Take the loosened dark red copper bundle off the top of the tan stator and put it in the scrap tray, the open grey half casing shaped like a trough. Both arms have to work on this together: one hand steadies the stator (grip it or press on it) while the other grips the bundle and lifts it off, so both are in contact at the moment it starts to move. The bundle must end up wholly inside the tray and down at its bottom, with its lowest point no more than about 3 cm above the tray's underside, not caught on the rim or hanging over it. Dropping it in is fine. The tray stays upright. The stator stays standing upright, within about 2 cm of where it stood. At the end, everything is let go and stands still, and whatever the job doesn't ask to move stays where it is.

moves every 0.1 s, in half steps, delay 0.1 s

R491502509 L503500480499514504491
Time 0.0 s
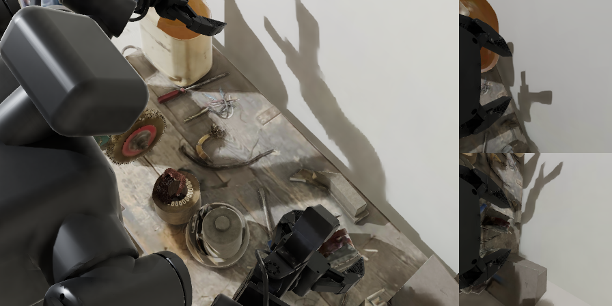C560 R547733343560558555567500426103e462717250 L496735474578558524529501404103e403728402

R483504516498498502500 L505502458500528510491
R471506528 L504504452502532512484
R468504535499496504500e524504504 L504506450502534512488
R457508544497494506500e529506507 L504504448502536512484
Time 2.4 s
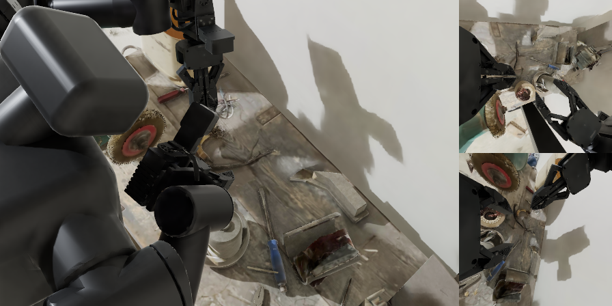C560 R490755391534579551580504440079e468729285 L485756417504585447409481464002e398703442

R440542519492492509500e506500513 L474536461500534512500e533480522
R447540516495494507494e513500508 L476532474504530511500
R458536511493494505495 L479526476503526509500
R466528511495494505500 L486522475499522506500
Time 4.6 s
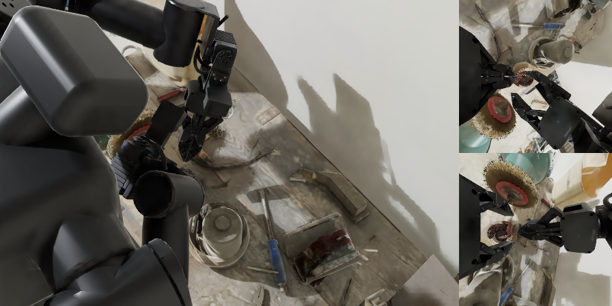C560 R470770398521586546584508446071e472729291 L475769402468583454406467506000e413696448

R503508505 L500512498
R501506508499500496500 L501514496
R503508507499500494500e515498510 L501516496e509488508
R499506506e517498511 L499514496e509486509
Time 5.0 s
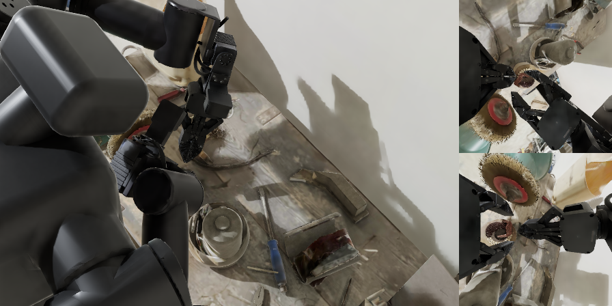C560 R470772398524586544584505446071e472729292 L475772402468583453406467506000e413696448

R504508503497500495500 L499510504
R502510502495500495500 L502512502
R499508504497500495500 L500512498
R499508504499500496500 L501512494
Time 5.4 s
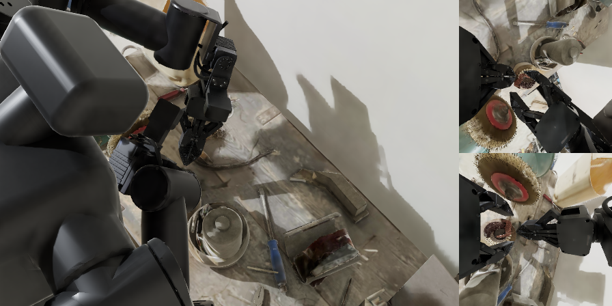C560 R471774399526587542584501446071e474729294 L475774403468583454406467505000e415695449

R500508502499500496500 L499514494
R500506502499500496500 L497514493e506494503
R499504504e511498506 L497514493e507492505
R499504504e514498504 L500510500
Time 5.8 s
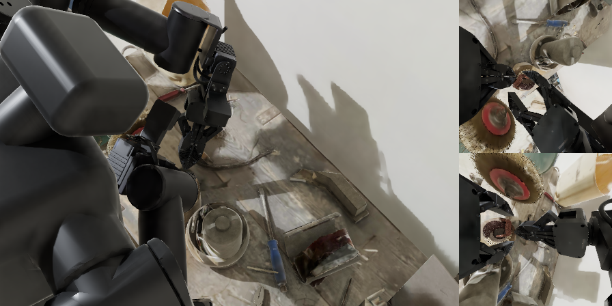C560 R471776399529587541584498446071e474729295 L474777401468583453406467506000e415695449

R502506500 L502508500
R500506500 L501506496
R500506500 L501506494
R500506500 L501508494
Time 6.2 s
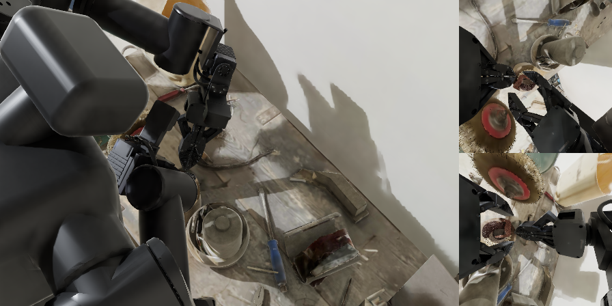C560 R471777399529586541584497446071e475729295 L474778402468583454406467505000e416695449

R500506500 L499510494
R500506502 L499510496
R500506502 L499508496
R500506500 L499508496
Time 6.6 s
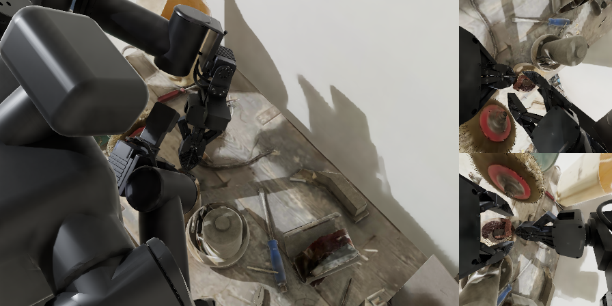C560 R471778399529586541584497446071e476729295 L474780402468583454406467505000e416695448

R500506500 L499510496
R502506500e514498502 L499510496
R500506500e514498502 L501510496e508496501
R502506500 L501510496e508494501
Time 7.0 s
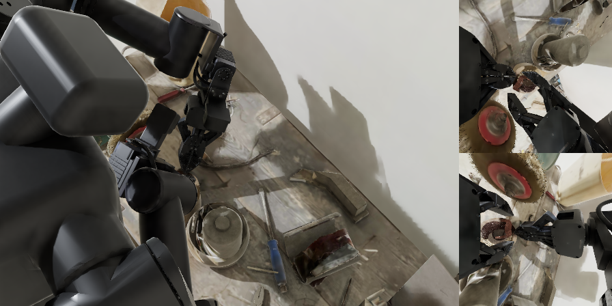C560 R471780399529586541584498445071e477728294 L474781401468583454406467505000e416695448

R500500500 L500500500
R500500500 L500500500
hold
hold
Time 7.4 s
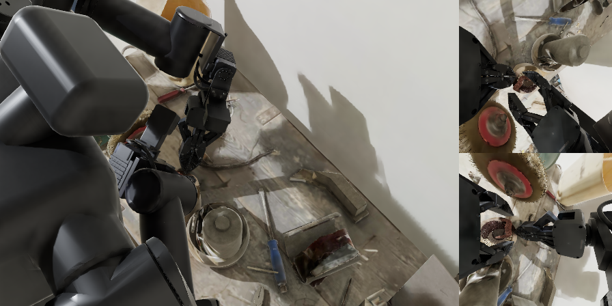C560 R471780399529586541584497446071e477728294 L474781402468583454406467506000e417695448

R500504502500502500500
R499508504500504500500 L500502498
R495508503
R494506501
R496502501500500500489
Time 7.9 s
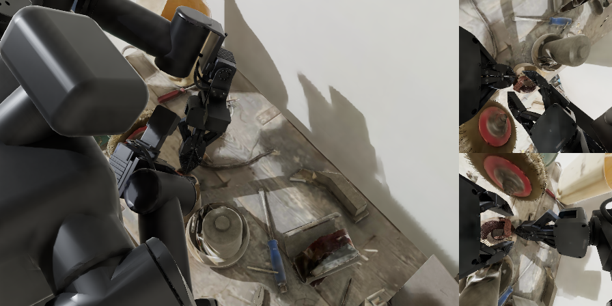C560 R471781399530586540583497444071e477728295 L474781402468583454406467506000e417694449

R498500502500500500489
R498498502500500500480
R498498500500500502485
R498500500500500502481
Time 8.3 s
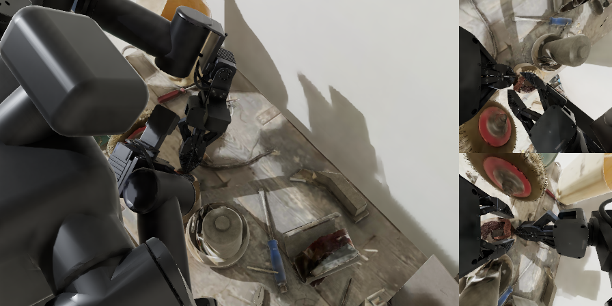C560 R471781399531586540583497444057e477728295 L474781402468583454406467506000e417694449

R496502499500500502487
R496502499500500500487
R496502497500500500487e508498501
R496502497e508498501
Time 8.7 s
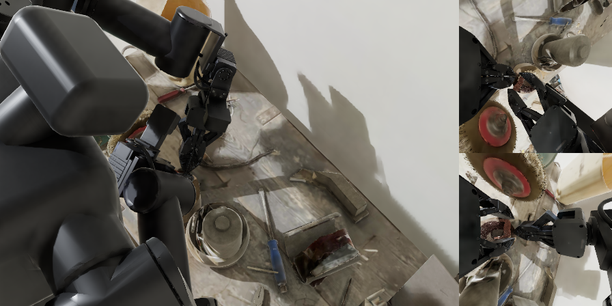C560 R471781399530586540583497444053e477728295 L474781402468583454406467506000e417694449

hold
hold
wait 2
R500490498
R501476496
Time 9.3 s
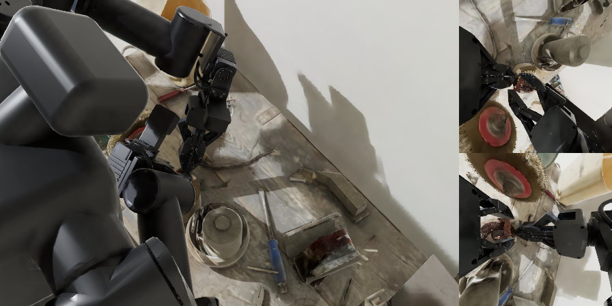C560 R470781399530586540583497444053e477728295 L474781402468583454406467506000e417694449

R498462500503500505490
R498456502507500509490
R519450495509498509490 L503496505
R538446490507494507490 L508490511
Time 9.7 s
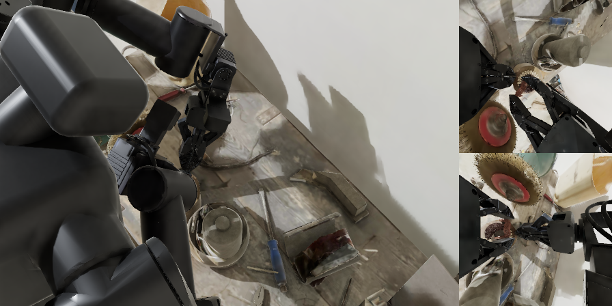C560 R470774398525587542584502445053e479728294 L474781402468583454406467506000e417694449

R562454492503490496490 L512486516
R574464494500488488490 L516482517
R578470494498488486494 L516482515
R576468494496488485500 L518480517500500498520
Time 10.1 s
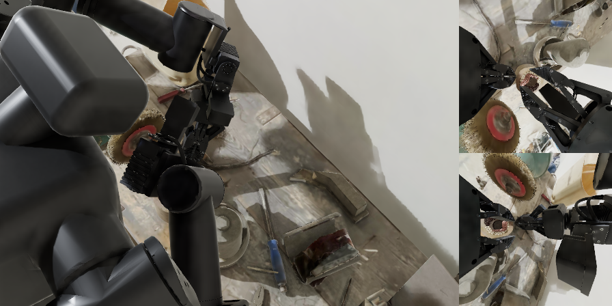C560 R480767396523586545588501453041e487726292 L476779405468583454406467506000e418694449

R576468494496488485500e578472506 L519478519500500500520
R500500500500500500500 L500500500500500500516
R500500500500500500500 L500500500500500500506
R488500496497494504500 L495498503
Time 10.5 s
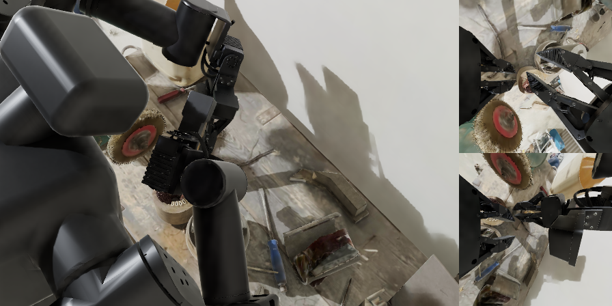C560 R488764394525586544591495458041e496723293 L478777406468583454406467506018e419693449

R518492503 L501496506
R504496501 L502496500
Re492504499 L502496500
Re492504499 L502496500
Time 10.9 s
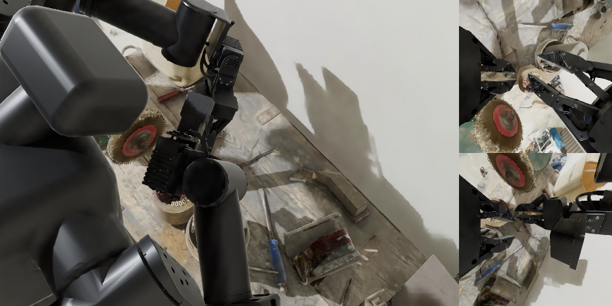C560 R488764394524587544591495459041e497723293 L477778407467583454406466506019e419693449

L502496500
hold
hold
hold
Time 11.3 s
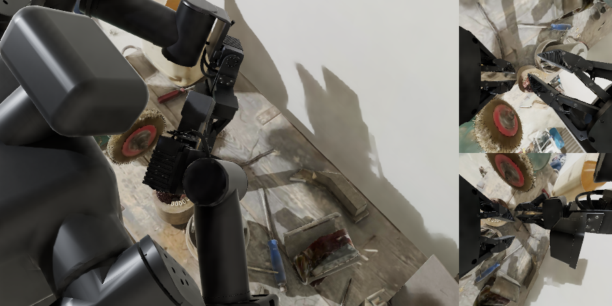C560 R489763394524586544591495459041e496723293 L477777407467583454406466506019e419693449

hold
R492502501499486496500 L512498502498514498511
R486506500497472491500 L524496500495528495511
R488506500496468489500 L533496499495532493496
R492506499496470487500e554472515 L533496499495532495493
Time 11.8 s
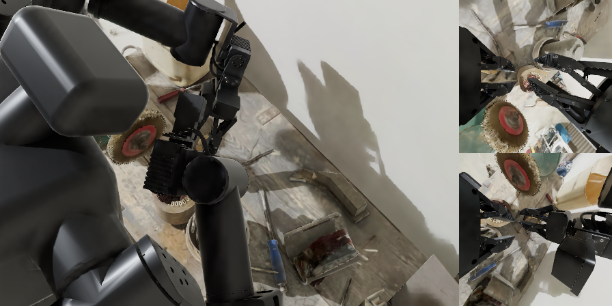C560 R486764394521586546595492471041e499722294 L480776407463582456407469519027e424693448

R490506500496470489500e560468518 L531498499495532495485
R492506499494468487500 L531498497497532493489e564488482
R490506500496468487500 L526498492497532493487e561482484
R488504502496468489500e547464524 L526496492497534493492
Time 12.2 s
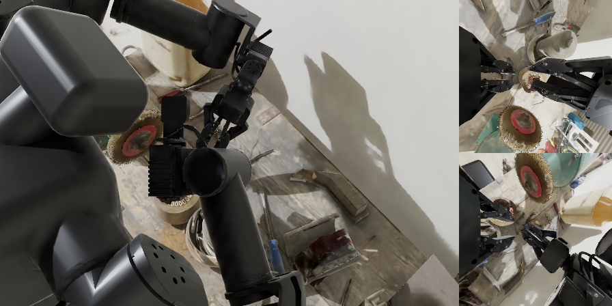C560 R483765394518586548598483494041e508717298 L485775406457582462413474542012e435693444

R488504500496468489500e552456529 L518498489495534495491
R496504501496468485500 L513500484495532495500
R492506499496468487500 L507502483495532495500e544486479
R488504500496468489500e537456532 L503502480495534495500e544480481
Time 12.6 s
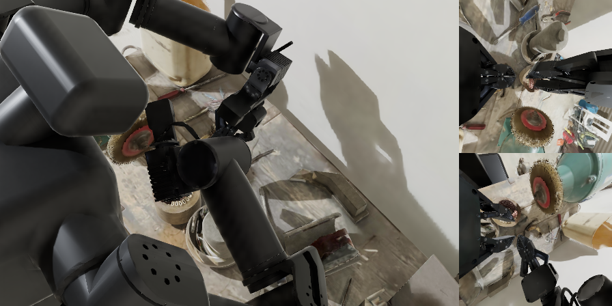C560 R480767394513587548596476517041e516710303 L488775403452582469425480563000e445692439

R488502500496468489500e543448537 L503500482499534494500
R493502503496468485500 L504500476497532493500
R491504503496468487500 L498500475495534495500
R486504500496468489500e530446539 L496502475495534495500e536484477
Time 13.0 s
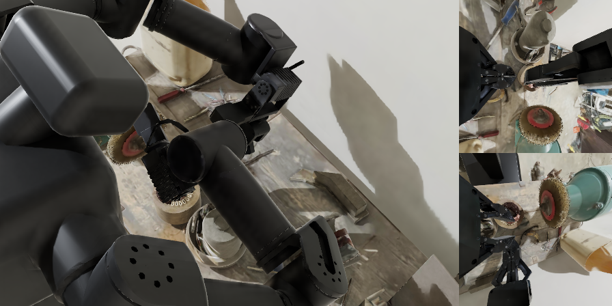C560 R477768394508587548587471539041e522702309 L489774399449583479442485580000e452690435

R490502498496470489500e532440540 L496504475495530495500e535478481
R498502502498474488500 L498500486499526496500
R498502502500480490500 L500500486499520496500
R496502499499490496500 L499502492498512498500
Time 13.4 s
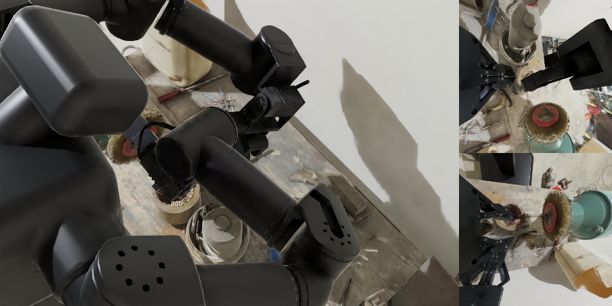C560 R475768394504588547575466556041e527693316 L488775394449585486459490590000e457687431

R496502499499490496500e513464522 L497502491498512498500e518484491
R494504499497486495500e514456527 L498502489498514498500e520482489
R502502500497484493500 L499498492500518498500
R500502502499484494500 L500500488498516498500
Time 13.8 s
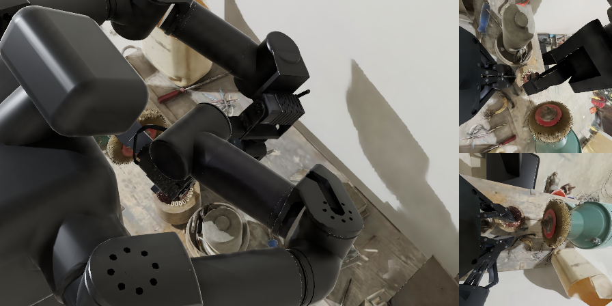C560 R473769394502589546569465563041e528687320 L488775392449585489467492594000e460686429

R498502500499490496500 L499502494498510498500
hold
Le507492497
Le507492497
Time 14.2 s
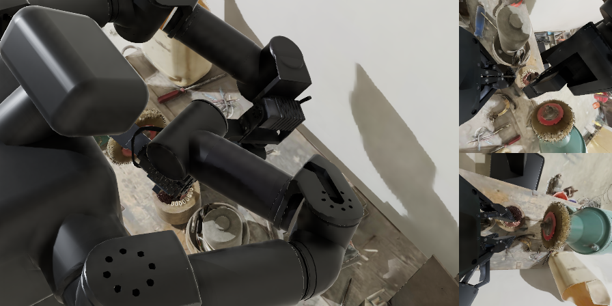C560 R473769394502589546565464567041e529685322 L488775391449586491472494596000e461685428

hold
hold
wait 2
R500506500500498500494 L496504497
R500510498500496500494 L496508497
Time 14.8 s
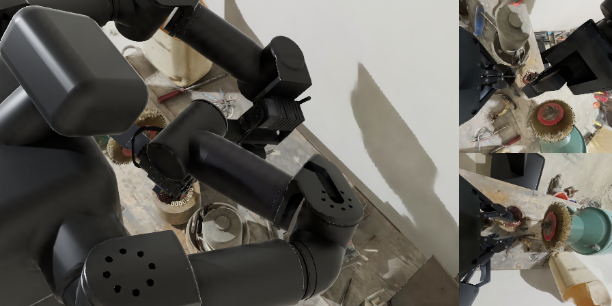C560 R473769394502589545564464568040e529684322 L487775391449586491473493596000e462685428

R500512500500494500495 L496510499
R502512500500494500500 L494510499
R502512498500494500500 L492510499
R504514499 L492510501
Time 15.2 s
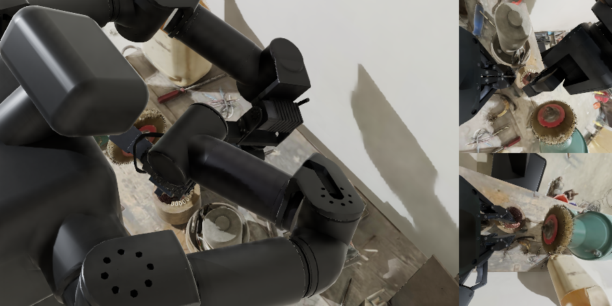C560 R472772394499589545562465570035e530683322 L487776391449586491473493596000e462685427

R504514499498496500500 L492510501
R502514500498494500500 L492512501
R503512505 L492512501
R504512503e498514489 L492512501
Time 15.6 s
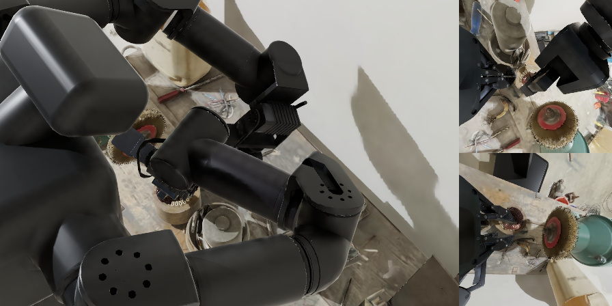C560 R473775394498590544559466573035e530682322 L486778390450586492473494596000e462686427

R502510502e498518488 L491512503
R498512500 L493510503
R501512504 L494508501
R504512503 L496506501
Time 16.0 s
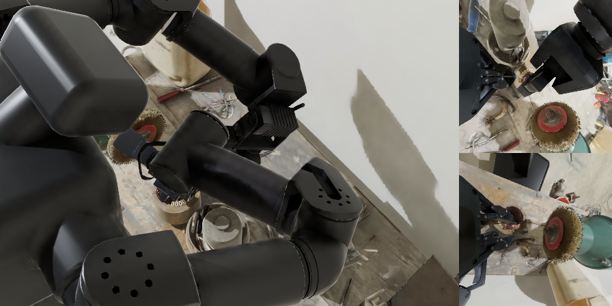C560 R473777394498590544559465573035e529684321 L485779390449586492473494596000e461687427

R500510502 L496508501
R498510502e498516489 L496510501
R498506500e498518488 L496510499
L496508499
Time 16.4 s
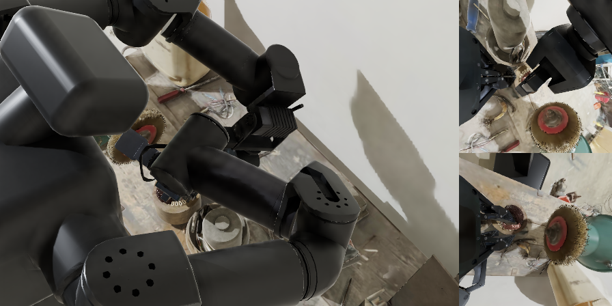C560 R474779395498590544558465573035e529686321 L485781390449586491473493596000e461688427

L498508500
L498510500
L498508500
L496504499
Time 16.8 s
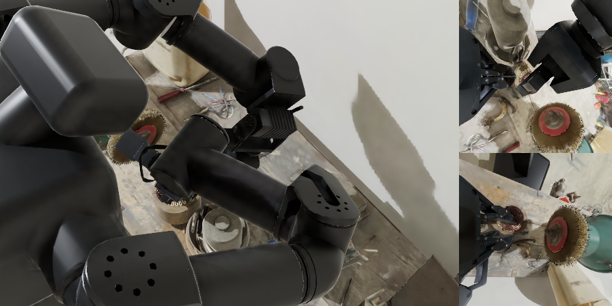C560 R473779394498590544559465573035e529687320 L485782391449586491473493596000e461688426

hold
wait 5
R500502500
R498506500 L494502499
R498506500500498502495 L494506499
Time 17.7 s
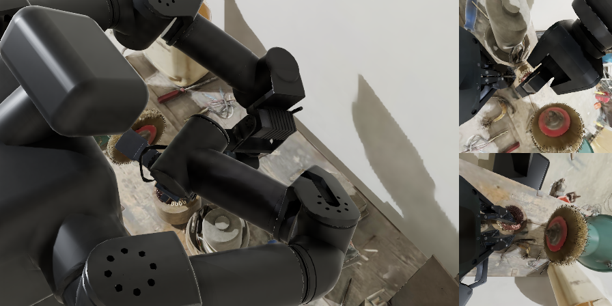C560 R473779395498590545559465573035e529687320 L485782390449586492473493596000e461688426

R500500500500500500495 L500500500
R500500500500500500500
R494500501
hold
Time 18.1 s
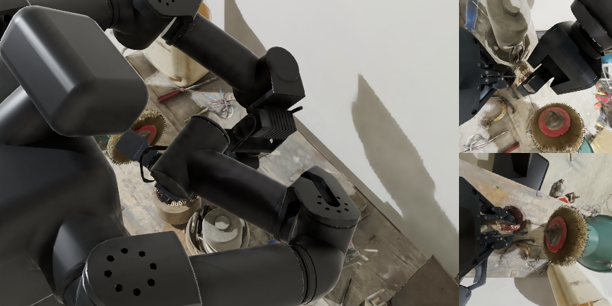C560 R473780395497590544559466573030e529687320 L485782390450586491472493596000e461688426

R500502500500500500490
R500502500500500500490 L498502498
R500500500500500500483
R500500500500500500487
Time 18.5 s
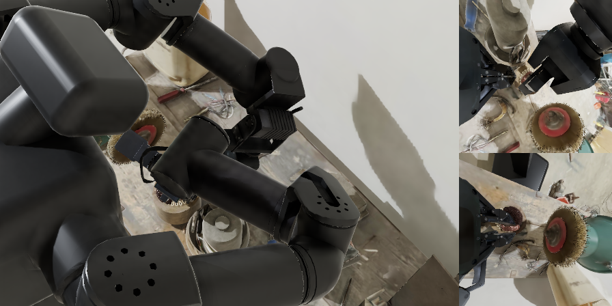C560 R472780395496590544559466573021e529687320 L485782390449586492473493596000e461688426

R500500500500500500492
hold
hold
hold
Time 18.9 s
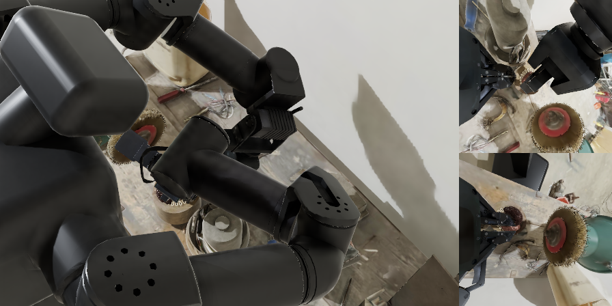C560 R472780395496590544559466573012e529687320 L485782390449586492473493596000e461688426

hold
R500500500500500500488
R500500500500500500488
R500500500500500500489
hold
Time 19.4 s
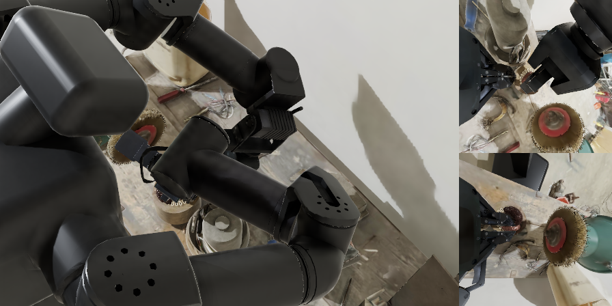C560 R472780395496590544559466573012e529687320 L485782390449586492473493596000e461688426

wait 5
R498486500
R498472500
R499456504
R501450504504502503490
R505440505507502505490e516490474 L499492520501492496500
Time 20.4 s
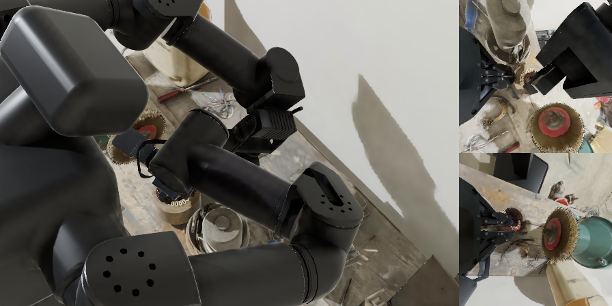C560 R472774394496590544559467574012e530685319 L485782390449586492473493596000e461688427

R510434502509504508490 L500482540501484492500
R522442500506508503490 L504470565502480490500
R535454497502510498490 L509464570500478488500
R535462499504510499490 L508468564502478488500
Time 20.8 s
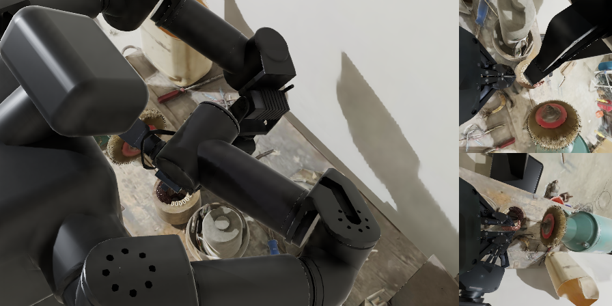C560 R475763393495588547563466570012e533683314 L484779398454588486463495593000e454684436

R547472495503514496490e517476480 L508468566502478488515e440478557
R560480489499516494490e517472482 L508464566500476486515e437478553
R570482495499516492490 L505466568502474488512
R568484493499518494490 L505464570502476488520
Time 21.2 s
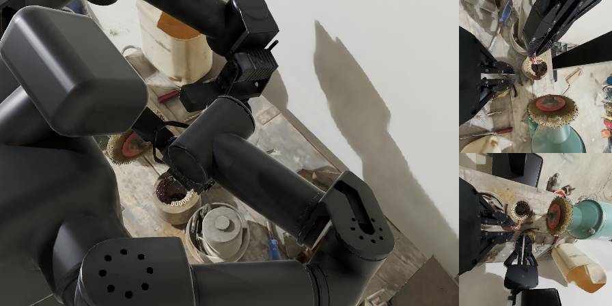C560 R485758391502588547568464564012e536679311 L485773410464591480448498585012e443679447

R568484491499518494490 L507462568500476486517
R565486488499516492490e514466486 L507464568502476488511
R566488482497518491490e516462486 L505478543503486492514
R575488476498520489490 L506490515501496496511
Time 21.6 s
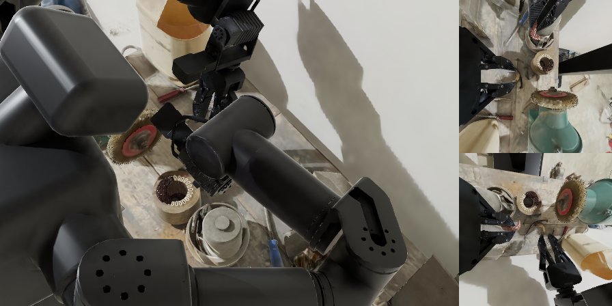C560 R497755388512589545574462556012e538676307 L485767422474594477435501576030e433675453

R565492476499518492490 L504496503500500498508
R556496468495518495490 L506496503
R555500458490518496490e513464480 L506496503
R552498464492516497490e513456480 L506496503
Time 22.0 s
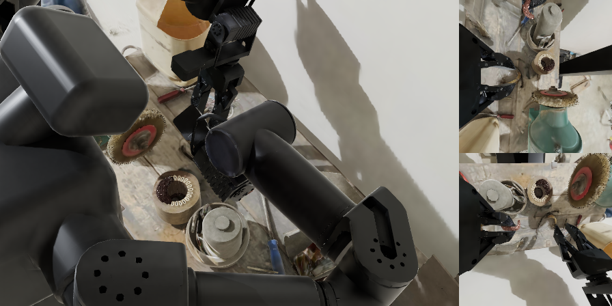C560 R509755381521590539579461547012e540672302 L485766423475594476435502576039e432674454

R554500456490516496490 L504498503
R545508444488516500490
R538510449490514500490
R535510447490512500490
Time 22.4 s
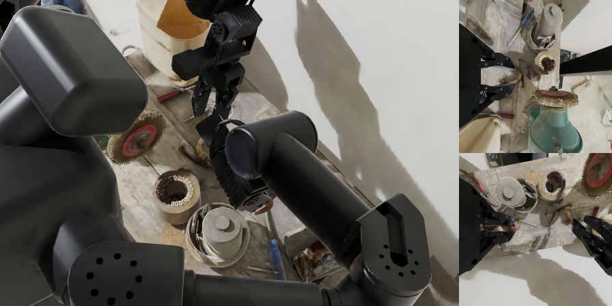C560 R518756372526592530584464541012e542667297 L486766423475594477435502576039e432674454

R532512442490512500490e506474473
R527512446490512500490e506472475
R520506467494508499490
R516504474496506499490
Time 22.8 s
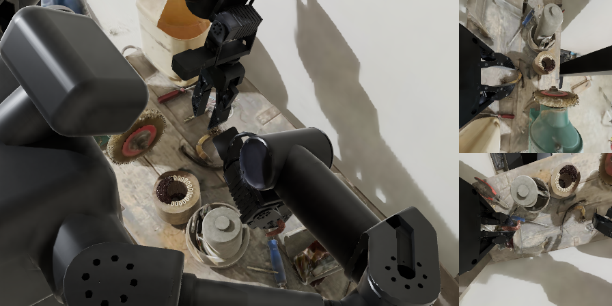C560 R523758361527594521587467537012e543664292 L486766423475594477435502576039e432674454

R515506472494506499490
R515506472494506499490
R512506478496506501490e501482492
R511504482e503478494
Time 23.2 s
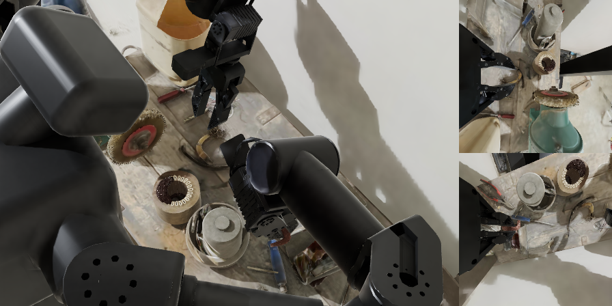C560 R526759356528595517588468534012e543663290 L486766423475594477435502576039e432674454

R511500483498502500490
R508500487498502498490
R506502487496504499490
R506504487
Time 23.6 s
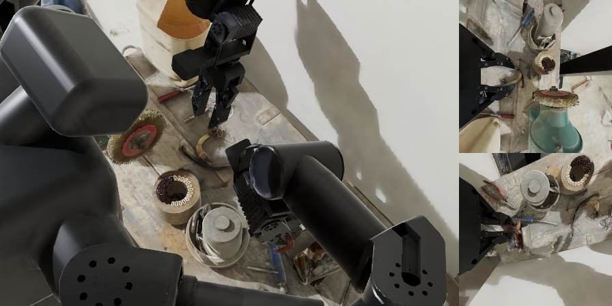C560 R527760353528595514589469533012e543660288 L486766423475594477435502576039e432674454

R508502489
R503502492
Re502490502
Re501490504
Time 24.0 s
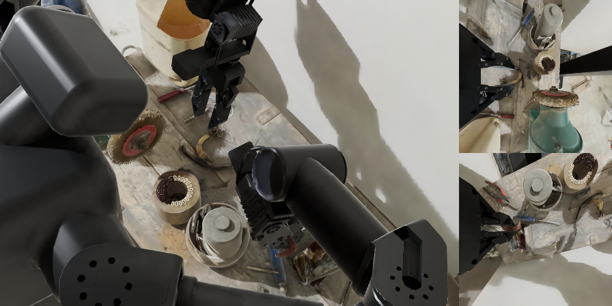C560 R528760352528595513590469532012e543660287 L486766423475594477435502576039e432674454

hold
hold
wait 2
R500522500498500502490
R500546498497498504490
